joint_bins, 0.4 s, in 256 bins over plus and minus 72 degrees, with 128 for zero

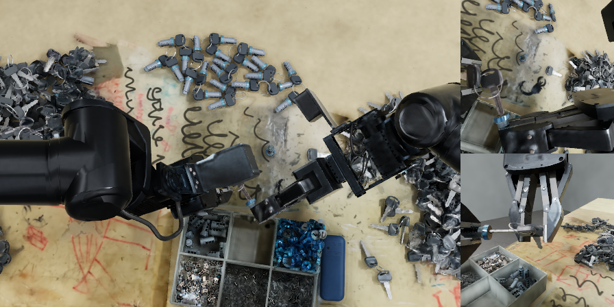R joints -64 -41 80 -85 -114 72 23, 309 -31 175, -46 79 -40, 25 -32 -91, 12. L joints -84 47 -97 -128 92 54 23, 353 43 162, 27 -41 -87, -93 -35 -12, 25. Camera 154 14 1073, 26 1 -96, 5 -100 0

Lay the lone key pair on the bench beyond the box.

132 133 128 139 148 127 164 0 128 128 128 128 128 128 128 0
